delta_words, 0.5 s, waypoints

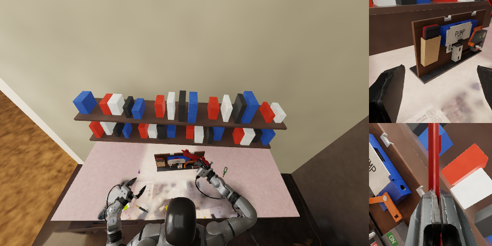R 108 787 439, -59 1 81, 54 -74 41, 3. L -237 842 318, 55 4 83, 83 1 -55, 73. Camera 1021, 2 72 70, 100 -3 0

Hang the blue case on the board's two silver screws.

R left 82 down 16 near 2 tipaway 21 tipright 30 close 3 L left 1 near 2 tipright 1 open 1
